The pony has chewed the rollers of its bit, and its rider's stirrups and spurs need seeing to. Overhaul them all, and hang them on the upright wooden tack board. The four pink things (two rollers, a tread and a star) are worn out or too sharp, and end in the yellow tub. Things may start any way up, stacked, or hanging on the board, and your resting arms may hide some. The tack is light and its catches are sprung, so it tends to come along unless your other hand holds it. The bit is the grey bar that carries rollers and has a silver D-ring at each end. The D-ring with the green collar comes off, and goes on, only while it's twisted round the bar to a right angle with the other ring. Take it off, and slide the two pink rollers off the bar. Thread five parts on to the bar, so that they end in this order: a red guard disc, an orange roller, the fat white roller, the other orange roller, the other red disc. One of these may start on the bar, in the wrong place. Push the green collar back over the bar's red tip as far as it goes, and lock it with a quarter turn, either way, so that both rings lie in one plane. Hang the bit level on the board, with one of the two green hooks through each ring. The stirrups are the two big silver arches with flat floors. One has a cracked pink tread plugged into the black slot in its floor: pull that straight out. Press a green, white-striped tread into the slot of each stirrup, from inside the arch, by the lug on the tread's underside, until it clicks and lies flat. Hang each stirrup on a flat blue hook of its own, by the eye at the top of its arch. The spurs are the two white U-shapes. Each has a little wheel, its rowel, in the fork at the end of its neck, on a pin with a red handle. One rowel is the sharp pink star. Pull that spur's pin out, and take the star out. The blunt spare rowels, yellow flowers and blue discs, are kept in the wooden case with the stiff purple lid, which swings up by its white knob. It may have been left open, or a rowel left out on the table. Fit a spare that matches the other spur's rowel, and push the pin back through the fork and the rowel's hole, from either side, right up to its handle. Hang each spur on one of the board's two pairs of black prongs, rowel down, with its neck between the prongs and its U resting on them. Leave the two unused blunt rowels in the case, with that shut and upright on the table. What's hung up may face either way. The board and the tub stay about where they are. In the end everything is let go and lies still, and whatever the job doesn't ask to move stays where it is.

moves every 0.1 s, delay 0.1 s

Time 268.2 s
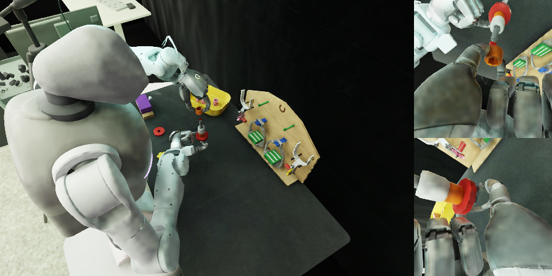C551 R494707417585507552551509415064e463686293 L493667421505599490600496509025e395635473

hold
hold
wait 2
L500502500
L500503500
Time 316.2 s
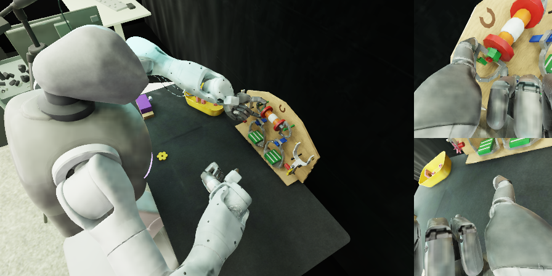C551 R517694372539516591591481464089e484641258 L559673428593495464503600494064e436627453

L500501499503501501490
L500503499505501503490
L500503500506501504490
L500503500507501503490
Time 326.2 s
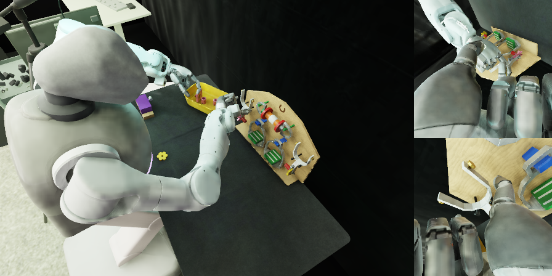C551 R543684452587499550550500413089e493664331 L484677458538559429571530563043e369619475

R506499504
R503499503500500500460
R499499501500500500460
R499500500500500500460
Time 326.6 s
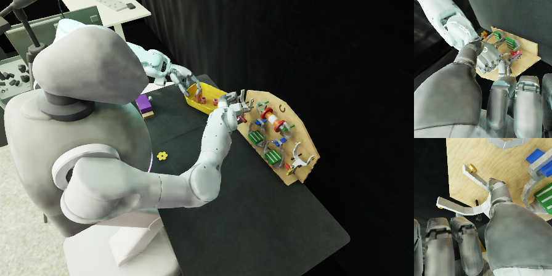C551 R545684454587499550550500413070e493663334 L484677458538559429571530563043e369619475

R500500500500500500460
R500499500500500500460
R500496500
R500493500
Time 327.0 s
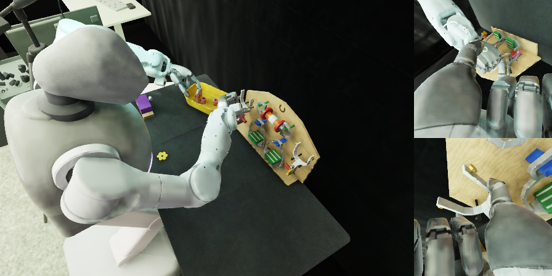C551 R545684453587499550550500413070e493663334 L484677458538559429571530563043e369619475

R500491501
R500491501
R495494497
R491498495
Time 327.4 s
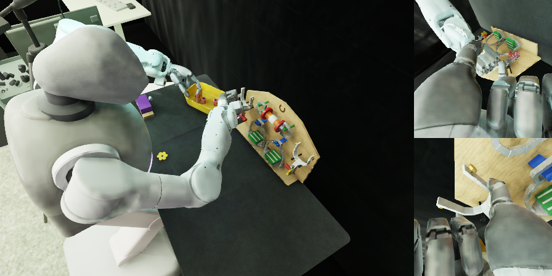C551 R544681453587499550550500413070e493662333 L484677458538559429571530563043e369619475

R495500496
R495499496
R492500495
R493500496
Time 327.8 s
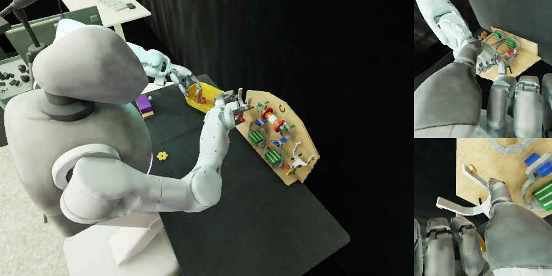C551 R541680451587499550550500413070e493663330 L484677458538559429571530563043e369619475

R494499497
R494498497
R494499497
R496499497
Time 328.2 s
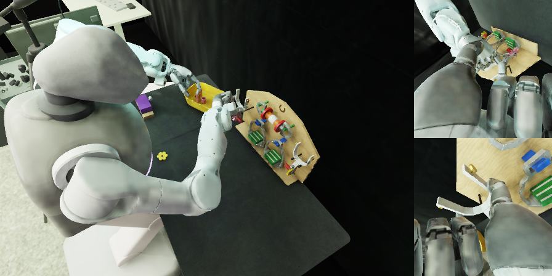C551 R538680450587499550550500413070e493665328 L484677458538559429571530563043e369619475

R496498497
R496498498
R497498498
R497498498
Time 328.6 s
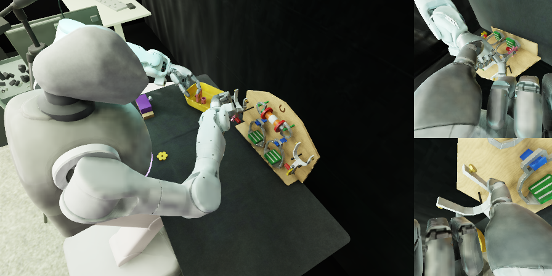C551 R537680449587499550550500413070e493665327 L484677458538559429571530563043e369619475

R497498498
R497498498
R498499499
R498499499
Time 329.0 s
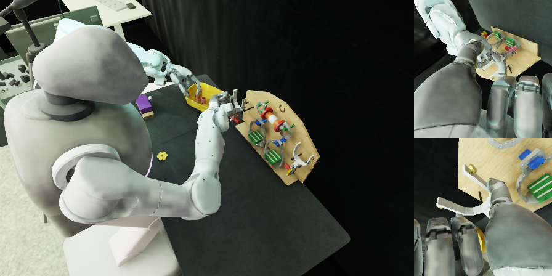C551 R535679448587499550550500413070e493666325 L484677458538559429571530563043e369619475

R497498498
R497498498
R498498499
R498498499
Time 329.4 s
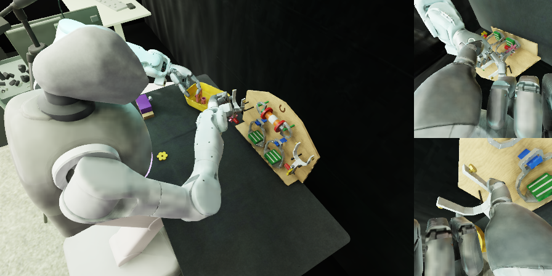C551 R534679447587500550550500413070e493666325 L484677458538559429571530563043e369619475

R497498498
R497498498
R498498499
hold
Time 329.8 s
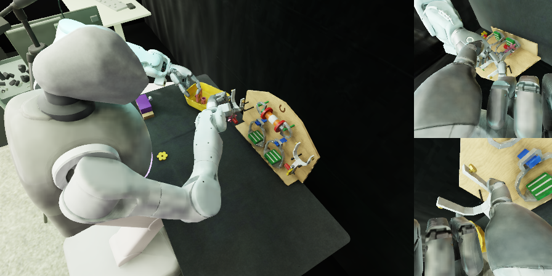C551 R533678447587500550550500413070e493666324 L484677458538559429571530563043e369619475

hold
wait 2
R498498502500498498490e501499500
R493493506499495492490e504495501
R485487511497491484490e509489502
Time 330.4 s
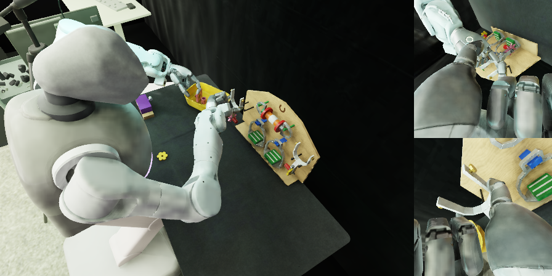C551 R532677447586497551551498414070e494665324 L484677458538559429571530563043e369619475

R477485514495487478490e512484503
R470486515493483472490e514479503
R466491514491480468490e516475503
R465499509489479465490e516472502
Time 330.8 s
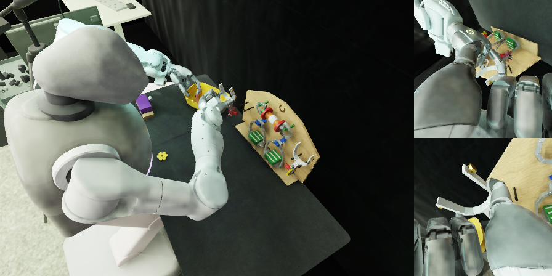C551 R521672453566473570563469429070e499657325 L484677458538559429571530563043e369619475

R466509503486478463490e516469501
R471520495484478462490e515467500
R480528486482479463490e514465498
R492535478480480464490e512465497
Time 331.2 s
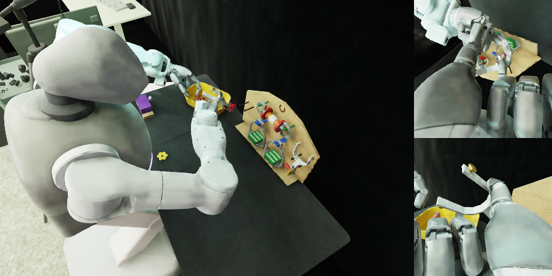C551 R507678453519468593550422463070e506644325 L484677458538559429571530563043e369619475

R504538471480482465490e510466496
R513537465481485468490e508468495
R520533463481488472490e506471494
R525527463483491476490e504475494
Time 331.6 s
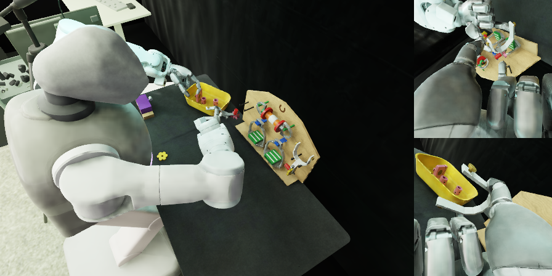C551 R509694440483498598508400499070e510630323 L484677458538559429571530563043e369619475

R525521467486493481490e503479495
R520514475490495487490e501485496
R512507486494497492490e501491498
R505502495498499497490e500497499
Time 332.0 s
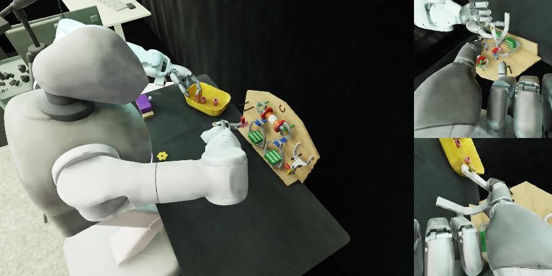C551 R518703427475522594481403518070e511622321 L484677458538559429571530563043e369619475

hold
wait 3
Re500500500
R499499501500498498490e500500501
R497499503500496497490e500500501
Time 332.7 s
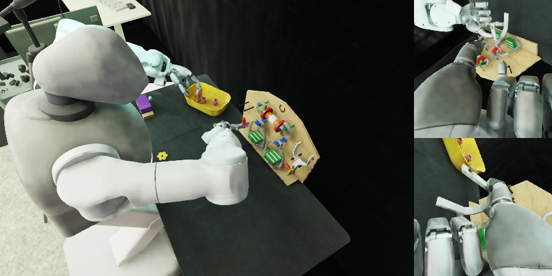C551 R518703426475523594479404518070e511621321 L484677458538559429571530563043e369619475

R495498504501495496490e500501502
R493498504502493494490e500501502
R491498505502491493490e500501502
R490498505501489492490e500502503
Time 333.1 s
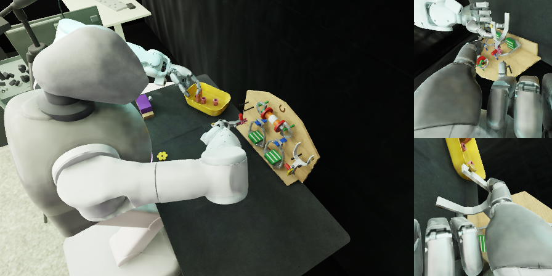C551 R516702428468524592470406514070e511621321 L484677458538559429571530563043e369619475

R489498505501487491490e500501503
R487499506502486490490e499502503
R486500505502486489490e499502503
R485500504501485488490e499502503
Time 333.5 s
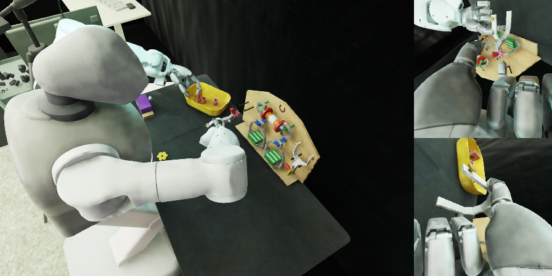C551 R510702430453528584454411504070e511622323 L484677458538559429571530563043e369619475

R484501503501483487490e499502504
R483503502501482486490e499502504
R483504501500482486490e499502504
R483505500500482486490e499502504
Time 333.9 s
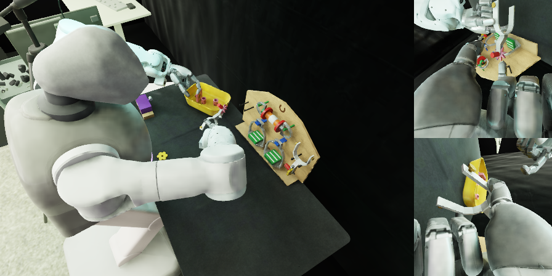C551 R503703431439538570437423488070e510623324 L484677458538559429571530563043e369619475

R484507498500481485490e499503504
R485509497499480484490e499503504
R487510496499481483490e499503505
R489511495499481483490e499502504
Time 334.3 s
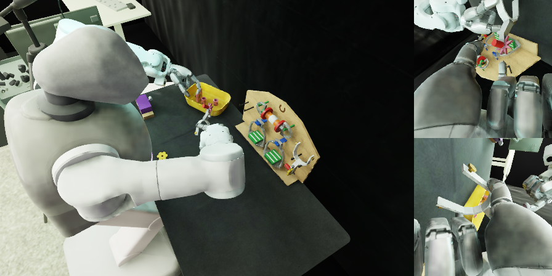C551 R497706430433553552428437470070e510624326 L484677458538559429571530563043e369619475

R491511494499481483490e499503504
R494512494499482483490e499503504
R496513494498482483490e499503505
R498512494498483483490e499502505
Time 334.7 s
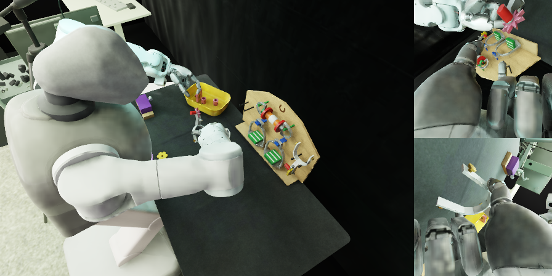C551 R493712427439574528426459447070e509625328 L484677458538559429571530563043e369619475

R501511494498484483490e499502504
R503511495498484483490e499503504
R505510496498485483490e499503504
R506509497498487484490e499502504
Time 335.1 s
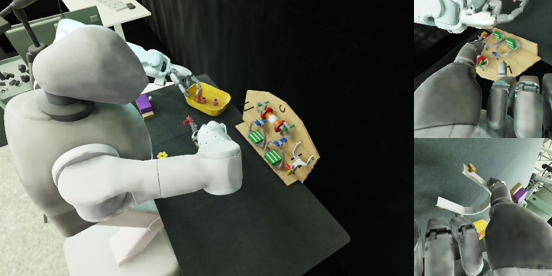C551 R493717424456589512433476429070e509627330 L484677458538559429571530563043e369619475

R507508498499488484490e499502504
R508507498499488485490e499502503
R508506499499490487490e499502503
R508504501500491487490e499502503
